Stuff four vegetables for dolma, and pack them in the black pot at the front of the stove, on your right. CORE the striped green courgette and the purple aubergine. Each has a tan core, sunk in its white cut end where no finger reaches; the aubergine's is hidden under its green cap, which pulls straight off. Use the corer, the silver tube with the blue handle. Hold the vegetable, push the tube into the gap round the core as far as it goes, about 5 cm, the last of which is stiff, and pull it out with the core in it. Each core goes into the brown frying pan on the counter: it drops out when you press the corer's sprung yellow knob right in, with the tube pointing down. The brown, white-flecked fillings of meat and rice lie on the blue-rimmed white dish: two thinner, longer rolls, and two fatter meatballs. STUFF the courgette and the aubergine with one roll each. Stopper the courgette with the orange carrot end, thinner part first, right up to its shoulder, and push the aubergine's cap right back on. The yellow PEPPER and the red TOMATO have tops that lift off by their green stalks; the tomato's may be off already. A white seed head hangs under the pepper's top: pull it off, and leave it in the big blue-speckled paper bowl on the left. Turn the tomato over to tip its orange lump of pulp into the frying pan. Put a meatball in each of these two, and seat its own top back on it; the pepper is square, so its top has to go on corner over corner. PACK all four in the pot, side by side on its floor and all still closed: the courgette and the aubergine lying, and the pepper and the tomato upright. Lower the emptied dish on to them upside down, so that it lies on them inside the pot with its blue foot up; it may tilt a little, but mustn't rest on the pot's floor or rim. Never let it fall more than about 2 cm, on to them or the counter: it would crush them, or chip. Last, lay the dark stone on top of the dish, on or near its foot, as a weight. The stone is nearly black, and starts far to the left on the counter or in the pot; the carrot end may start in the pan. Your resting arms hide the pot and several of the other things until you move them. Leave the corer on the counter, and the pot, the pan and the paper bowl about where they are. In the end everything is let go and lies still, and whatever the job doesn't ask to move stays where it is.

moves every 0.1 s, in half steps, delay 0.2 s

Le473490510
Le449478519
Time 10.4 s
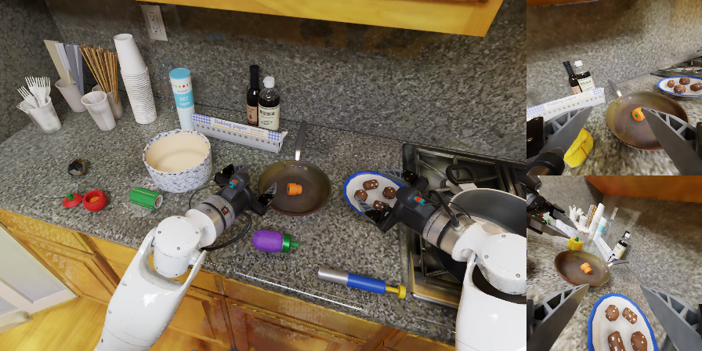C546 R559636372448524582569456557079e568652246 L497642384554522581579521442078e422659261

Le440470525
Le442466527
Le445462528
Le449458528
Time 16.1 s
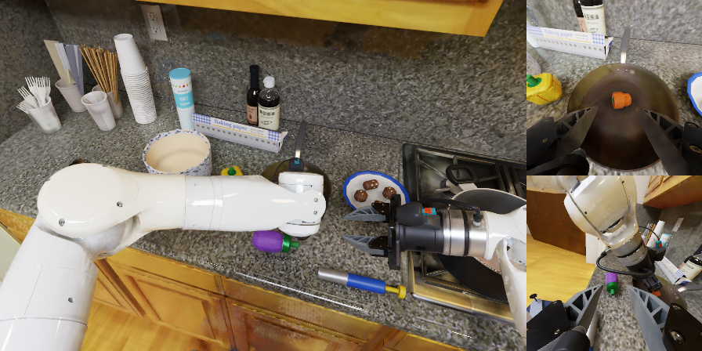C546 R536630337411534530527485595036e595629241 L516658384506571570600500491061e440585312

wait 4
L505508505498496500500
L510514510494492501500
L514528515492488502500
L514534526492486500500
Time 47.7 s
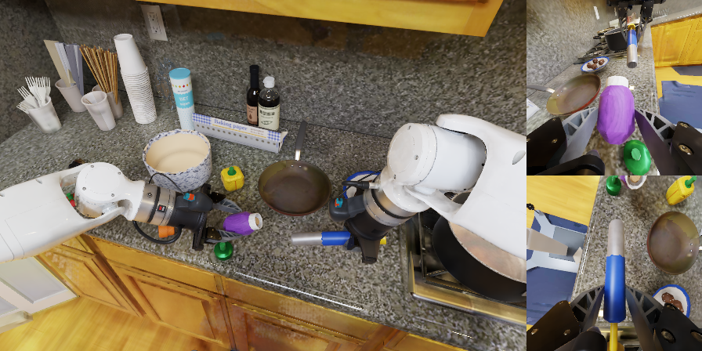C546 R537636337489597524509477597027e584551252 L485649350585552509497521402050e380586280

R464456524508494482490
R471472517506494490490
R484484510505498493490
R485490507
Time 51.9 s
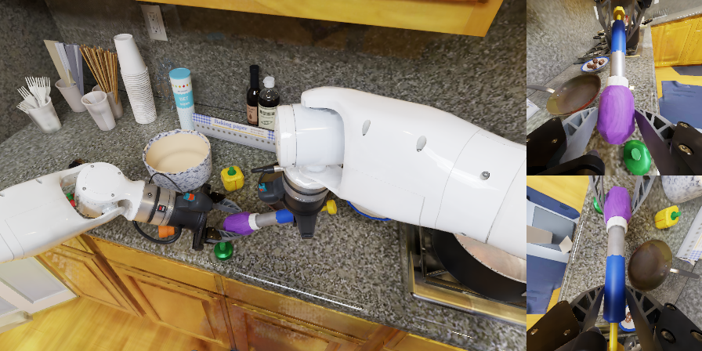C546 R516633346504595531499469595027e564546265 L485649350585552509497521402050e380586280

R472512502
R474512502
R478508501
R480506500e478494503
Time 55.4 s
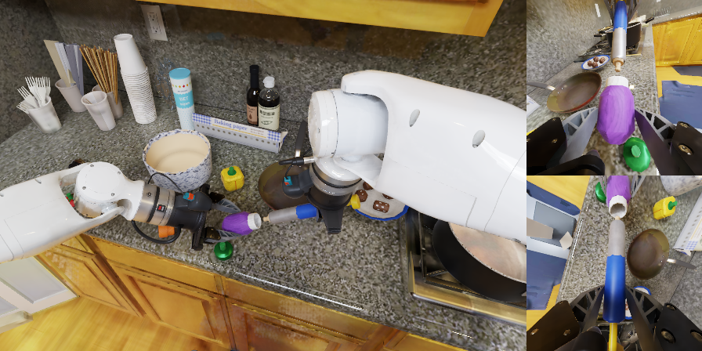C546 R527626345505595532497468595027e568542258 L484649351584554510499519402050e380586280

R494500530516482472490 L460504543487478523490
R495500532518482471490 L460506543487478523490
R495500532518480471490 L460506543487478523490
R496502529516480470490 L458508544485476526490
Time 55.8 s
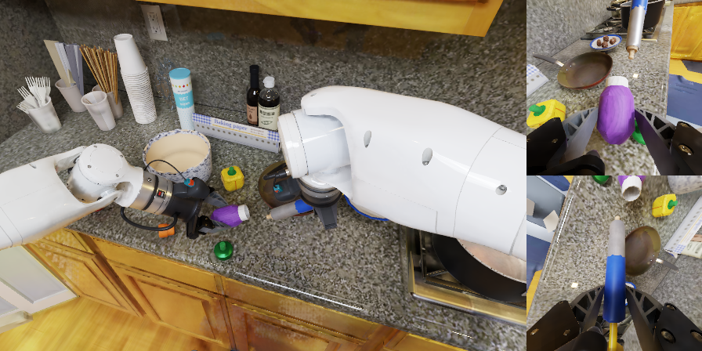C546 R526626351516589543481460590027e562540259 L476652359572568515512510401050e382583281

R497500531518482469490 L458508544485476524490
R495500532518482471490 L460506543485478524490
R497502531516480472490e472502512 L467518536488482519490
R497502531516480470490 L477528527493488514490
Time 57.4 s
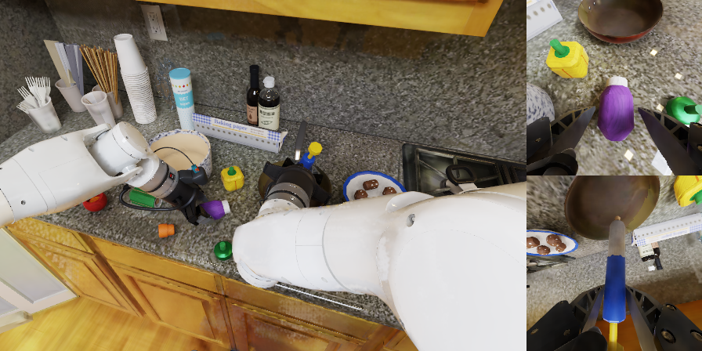C546 R523624378530528591411473537027e532542269 L461664372546587517536499407069e391578291

R499502506503496495490 L493430495
R501500504 L502430498502502500460
Re511504506 L512430497500502500460
Re516504507 L516426499502500500460
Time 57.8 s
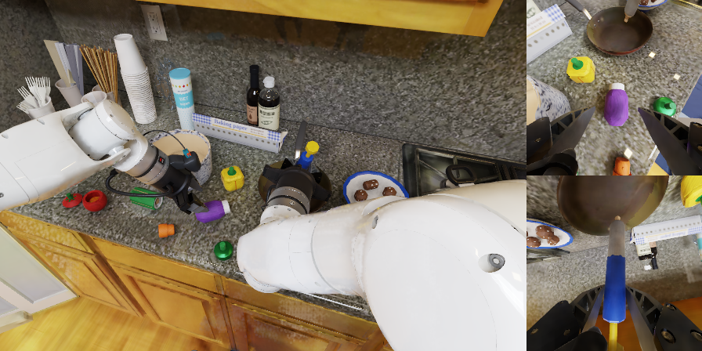C546 R522624380528523593408477533027e529544270 L460651371546587517535499406061e390574288

L511450502502500500465
L515452501502502498478
L516440501
L519424502
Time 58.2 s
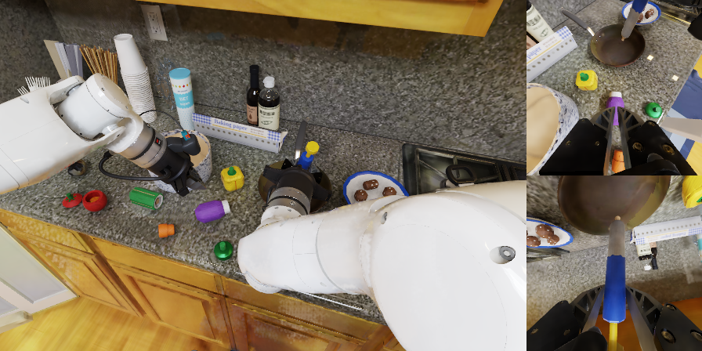C546 R522624380528523593408478533027e531545271 L462639370547587517535499406002e391570288

L515450501
L513452501e513468495
L516440499500500498500e520460496
Re513504503 L517426504
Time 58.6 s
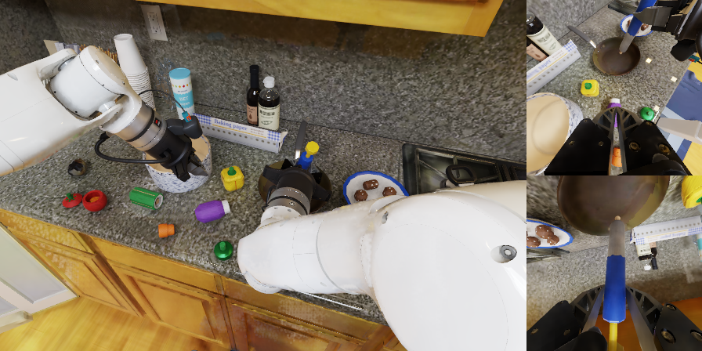C546 R522624380528523593408477533027e531545271 L465628370547586517535499406000e393565287

Re515504505 L507456503
L515458501502500498500
L524444499
L531430499503502497500
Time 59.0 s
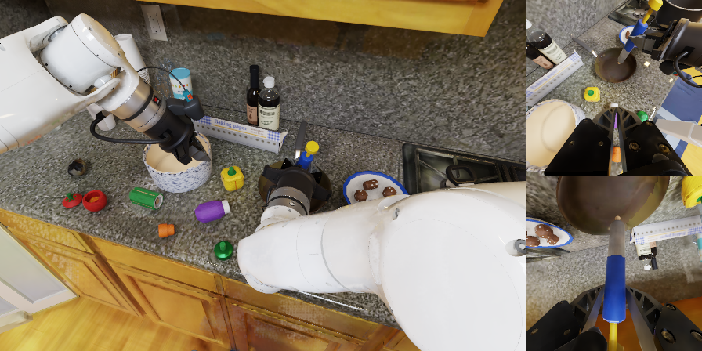C546 R522624380528523593408477533027e533545272 L467617371548586517535499406000e397559287

L543438501503502495500e534462497
L553448501503502495500e537464500
L554468503503502497500
L560478501503502495500
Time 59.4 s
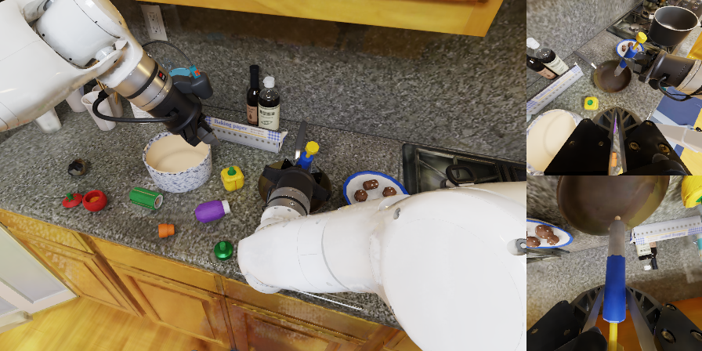C546 R522624380528523593408477533027e533545272 L475605370551584517534499406000e402554287

L567490498501502496500
Re513504503 L571496495501502494500
Re515504505 L569500495503502493500e530486506
L568502493503504495500e534482505
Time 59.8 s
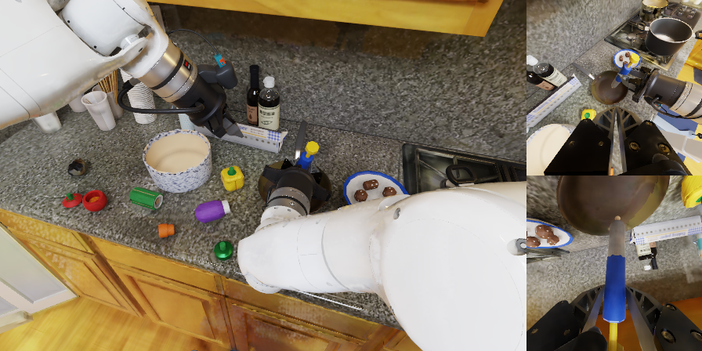C546 R522624380528523593408477533027e533546272 L488600370554582519533499406000e408551289

L556504496502504500500
L555504498501502496500
L553502499
L546502496502502498500e528490504
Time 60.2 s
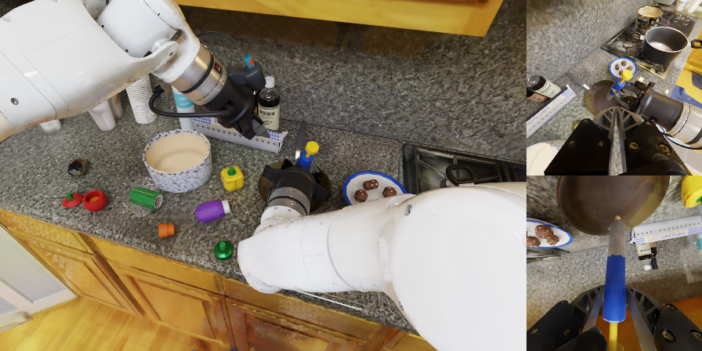C546 R522624380528523593408477533027e535546273 L502600370558579519532500405000e414549291

L530500496e522486497
L517502502502500500500
L521500502
L524502499500502498500
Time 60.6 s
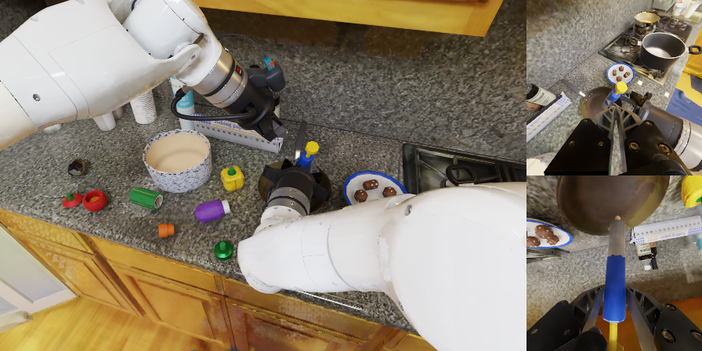C546 R522624380528523593408477533027e535546273 L509600369559578519531499405000e418548292

Re513504503 L520500500
Re515504505 L518500500e514490497
L520500498502502498500e515486495
L511502502
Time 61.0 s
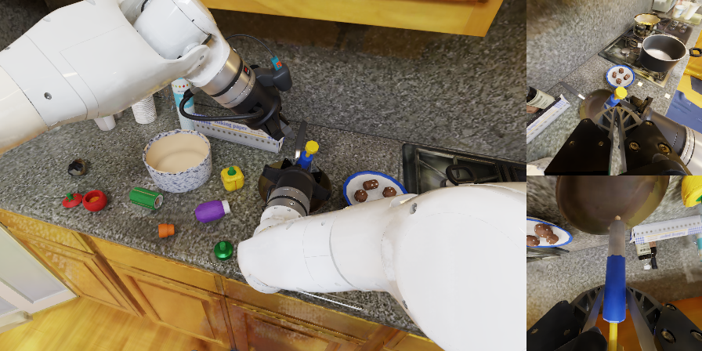C546 R522624380528523593408477533027e536546273 L512600369560578519531499405000e420548293

L506502501
L514502497
L508500498
L504500499
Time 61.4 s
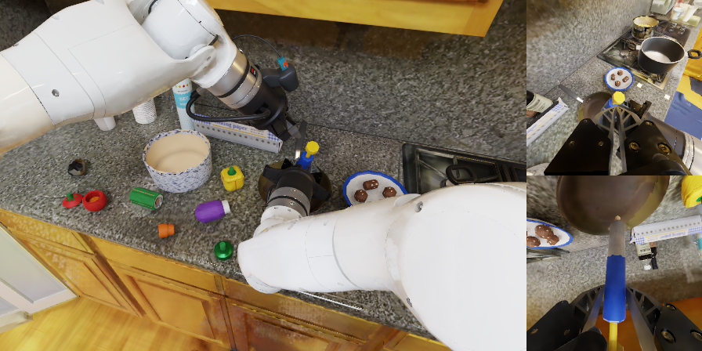C546 R522624380528523593408477533027e537547273 L515600369561577519530500405000e422547292

hold
hold
L503502497
L503502497
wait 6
L510510500
L521520502
L529530500
L533532501502502498500
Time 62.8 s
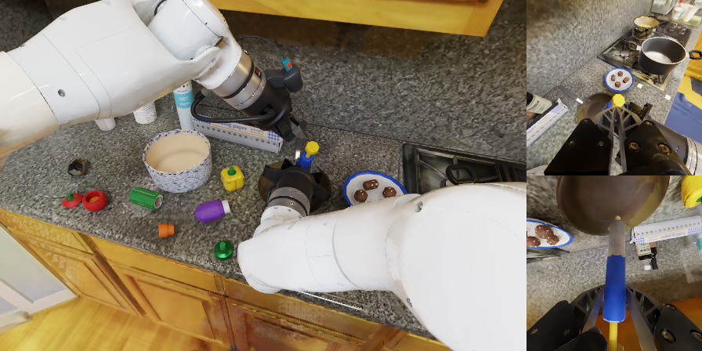C546 R522624380528523593408477533027e537547273 L518602370561577519531500405000e424547293

L520520500
L507522503
L502524510
L499524506e507500503
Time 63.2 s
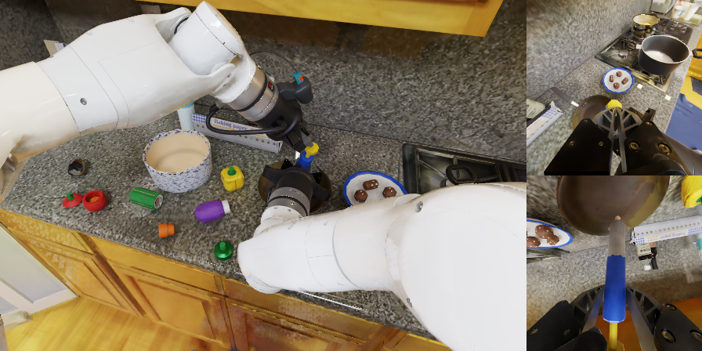C546 R522624380528523593408477533027e537547273 L522607370562576519530500405000e425549295

L495522507e506500501
L493520508
L493518508
L493514506
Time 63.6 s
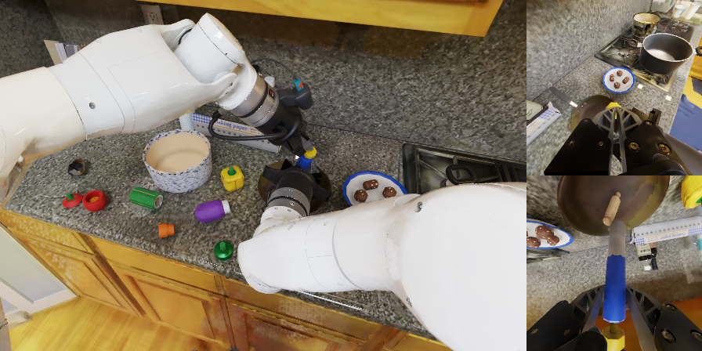C546 R522625380528523593408477533027e537547273 L522611371562576519529500404000e426549296

L493512506
L493514508
L493516508
L493514508
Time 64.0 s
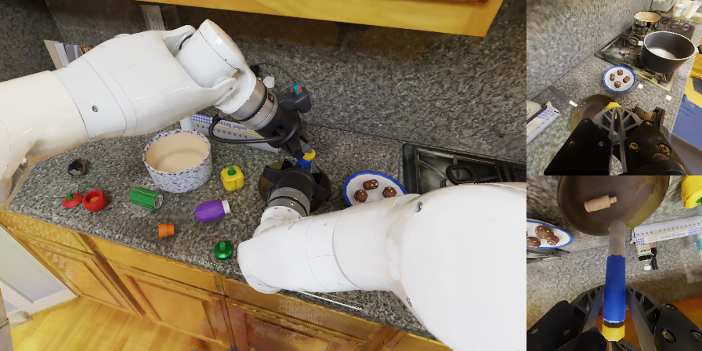C546 R522625380528523593408477533027e537547273 L522613372562576519529500404000e426550296

L493516508
L491514506
L491512506
L491512506
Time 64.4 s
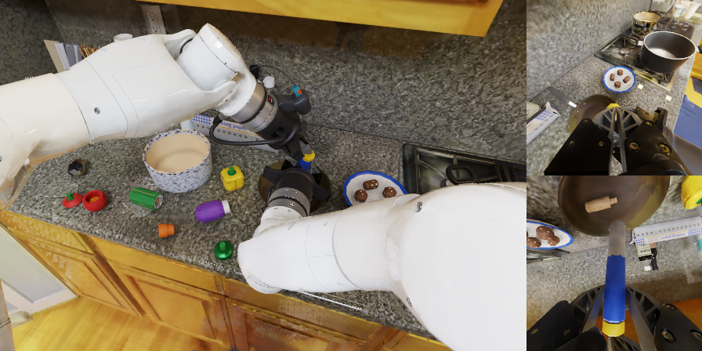C546 R522625380528524593408477533027e537547273 L522614372563575519529500404000e426550297

L491512506
L491512506
L491512506
L491512506
L491512506
L492496502
L495478495
L487458488
R502506500 L482442485
R503508493495502505490 L459448490
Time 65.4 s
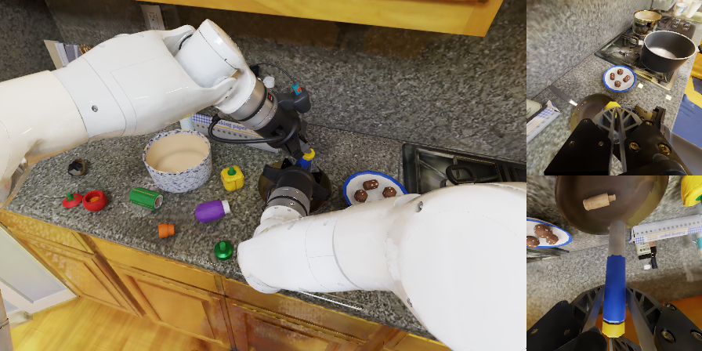C546 R522624380528522593408477533027e537547273 L521612371562576519530499404000e425549296

R502508489492506510490 L441462494
R501508477485512518490 L430474499
R501508469483516524490 L430478497
R501502467484518528490 L428488499502502502500
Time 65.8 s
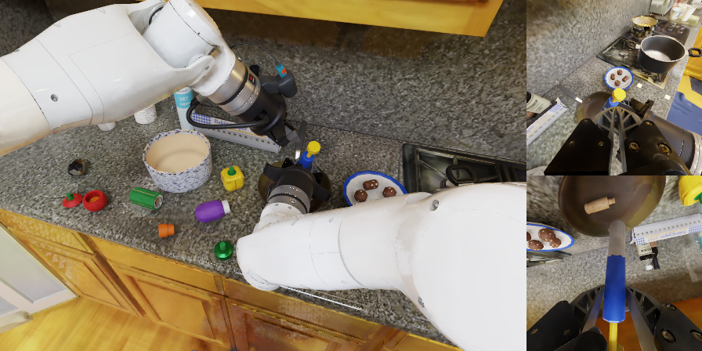C546 R523625378530530591412473538027e540546272 L511602369562576519529500404000e419546291

R501506465480518529490 L429498501505504503500
R501504467480518529490e547500492 L429512503507506505540
R501502469482518531490e548504494 L431520505507508505540
R501510465480518531490 L433530504507510505540
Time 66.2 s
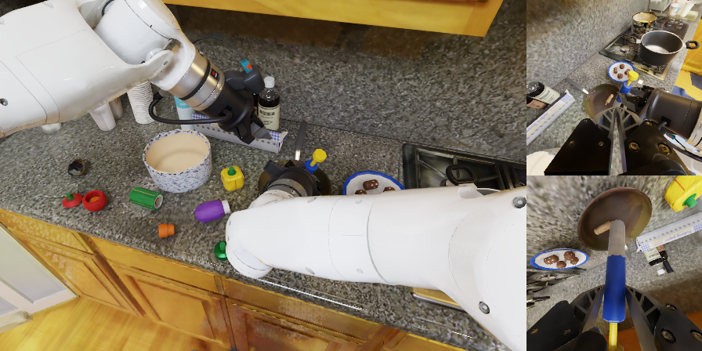C546 R523625372534545583423463552027e546544270 L499601369561577519527503404006e412546287

R500512463480518529490 L436534506507510505534
R499508466480518529490 L436536506507510505521
R499510466480518531490 L436534508508510507508
R499510466480518531490 L436534506508508507500
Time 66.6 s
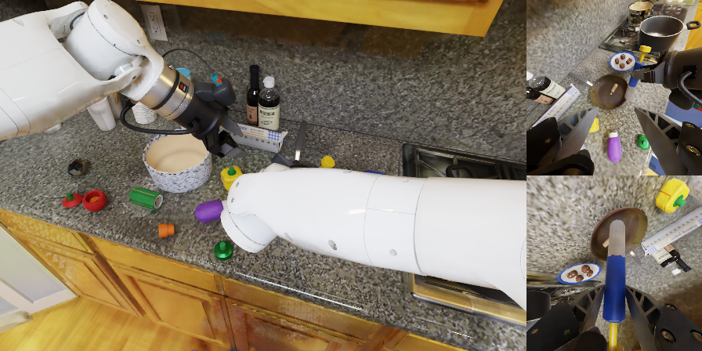C546 R524625365533562571439456566027e554544268 L485607370560578520520510402061e405549285

R499510466480518529490 L438534505507508505500
R499508466480518529490 L436536506507510505500
R499510466480518529490 L436536506507510505500
R499510466480518531490 L436534506507510505500
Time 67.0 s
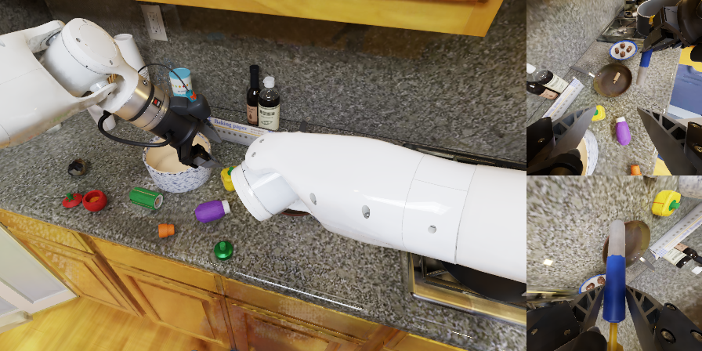C546 R524626358527577558459455579027e561545266 L472614372558579520512516402065e399552283

R496510464480518531490 L434534506510510506500
R498510464480518529490 L434532508510508506500
R498510464480516529490 L436534506507508505500
R497508468481514527490 L434534506507510505500
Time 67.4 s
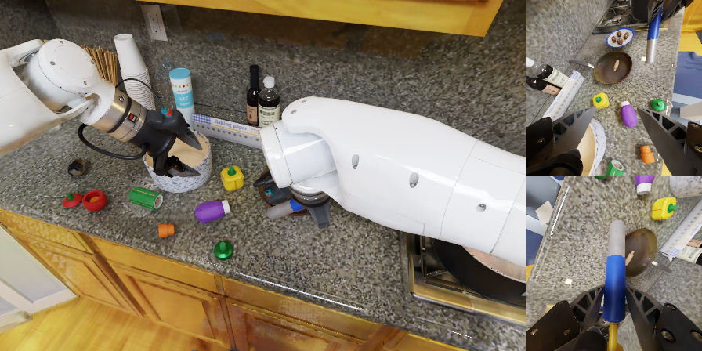C546 R524627351516589543479460589027e568548265 L460621373556580521504523403065e394556282

R498508472483514524490 L432536509507508505500
R496508480487508517490 L432538509508508507500
R497508486492504512490 L434538506508508507500
R496506491495502505490 L434536506507508505500
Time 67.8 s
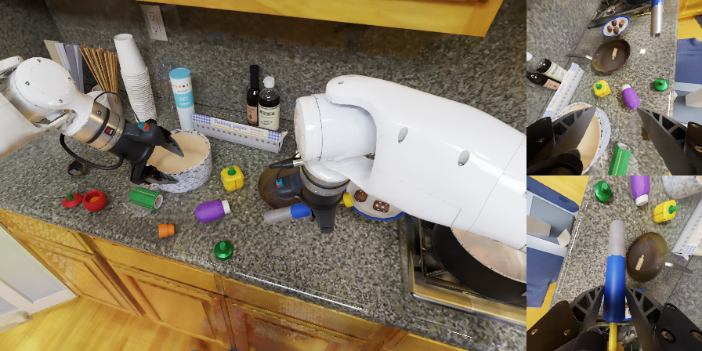C546 R524628346504595531496469595027e573551264 L445629375554581522494530405065e389561280

R496506493 L432536507507510505500
R494506493 L432538507508508507500
R494508493 L432538507508508507500
R495508495 L434536506507508505500
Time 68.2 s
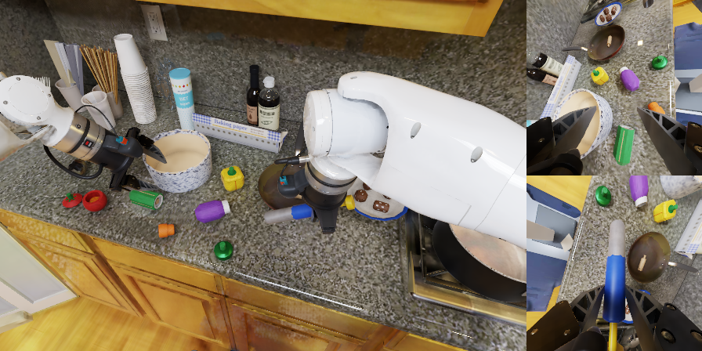C546 R524628345502595530498470595027e574552264 L434635376553581523487535407065e387564280

R495506495e493490495 L432536509506508507500
R494506493e493490495 L436536506506508507500
R497504497 L440534505507506505500
R495504497 L444532506507506505500
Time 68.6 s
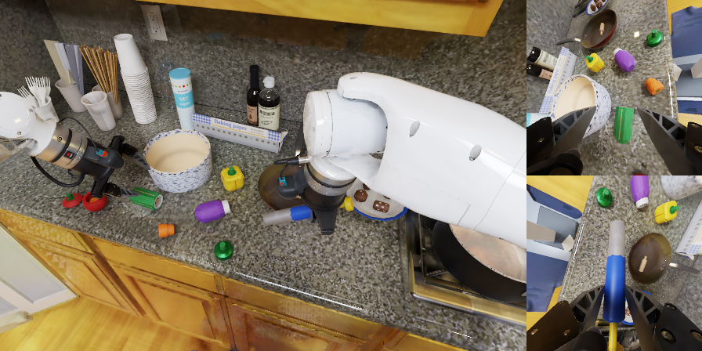C546 R524628345502595530499470595027e574551263 L421642378551582524477540411065e385569281

R497506495 L450528505505506505500
R497506495 L470516502
R497506495 L476516503502502502500
R497506495 L476516503
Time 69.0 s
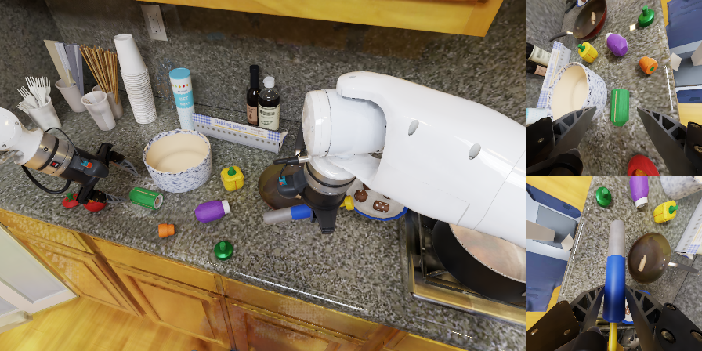C546 R524628345502595530498470595027e574550263 L413647379550583525473543414065e385571282

R497506495 L476518503501502504500
R497506497 L486516503
R498504498 L495514503
Re495492495 L495514503
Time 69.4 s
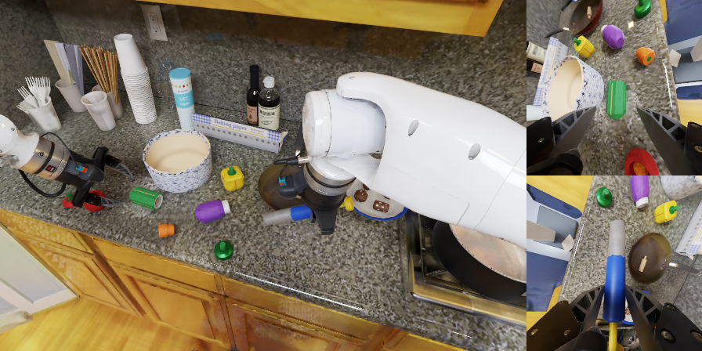C546 R524628344502596529498471596027e573550263 L409651380550583525471543415065e385573283

Re495490495 L497512503
L498512502
L500514502
L500510500
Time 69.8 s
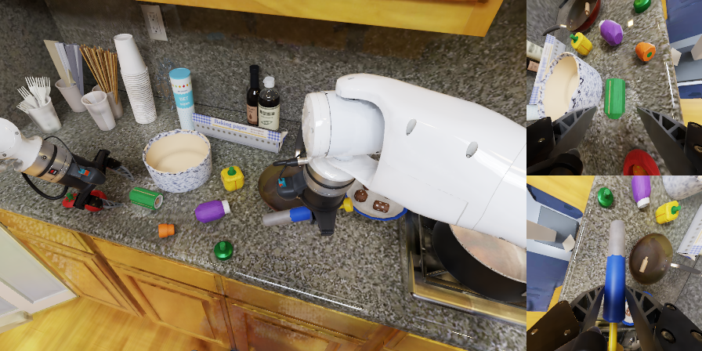C546 R524629344502596529498471596027e573549263 L409653380550583525471543415065e386574284

hold
hold
hold
hold
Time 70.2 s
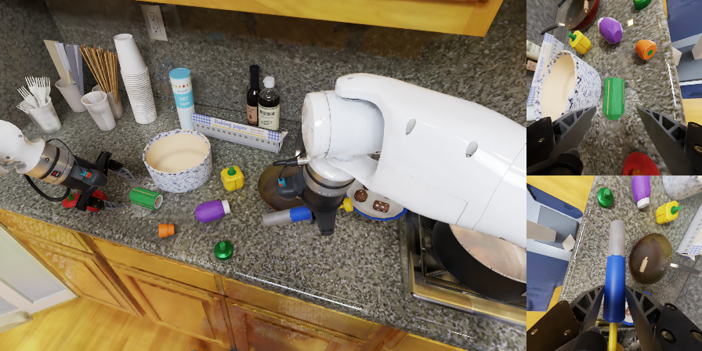C546 R524629344502596529498471596027e573549263 L409655380549583525471543415065e387574285

L502508508502502500500
L505516515
L512530520
L518538525502502502500
L518538517
L514532509
